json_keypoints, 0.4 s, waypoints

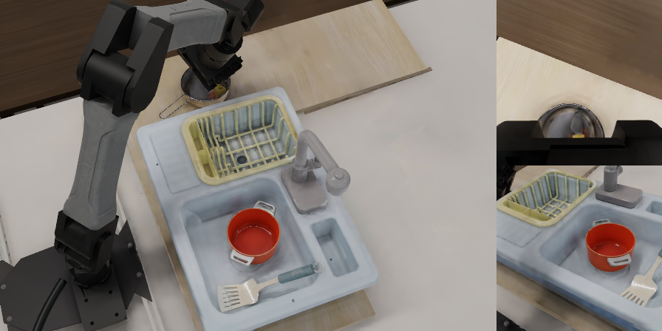R 320 302 20, -13 48 -87, 93 36 6, 32. Camera 100 -484 1041, 18 49 -85, 94 -35 0
{"arm": {"points": [336.1, 244.3, 124.1, 296.1, 292.8, 18.6, 344.4, 311.7, 21.8]}}

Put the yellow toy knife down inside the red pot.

{"arm": {"points": [334.3, 244.6, 124.3, 310.3, 299.0, 19.6, 328.8, 306.4, 21.1]}}
